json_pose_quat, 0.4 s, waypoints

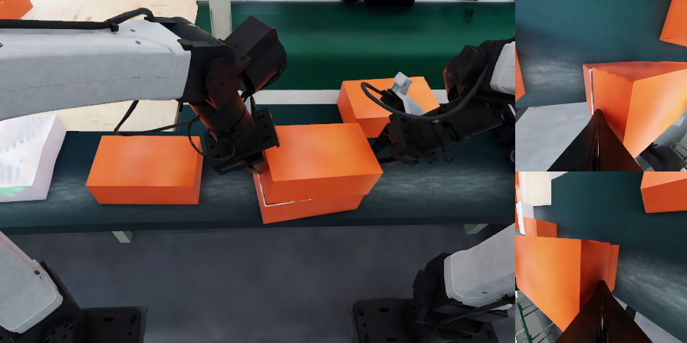R 254 -214 85, 13 61 -78, 20 -79 -58, 0. L 227 -20 104, 7 -32 -94, 16 -93 33, 0. Camera -90 0 552, 57 -4 -82, -4 -100 2
{"right": {"position": [0.254, -0.214, 0.085], "rotation": [0.318, -0.940, -0.073, -0.096], "gripper": 0.000}, "left": {"position": [0.227, -0.020, 0.104], "rotation": [0.167, 0.982, 0.083, 0.024], "gripper": 0.000}}

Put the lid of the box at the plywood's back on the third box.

{"right": {"position": [0.250, -0.222, 0.088], "rotation": [0.341, -0.934, -0.071, -0.083]}, "left": {"position": [0.236, -0.056, 0.129], "rotation": [0.199, 0.976, 0.076, 0.033]}}
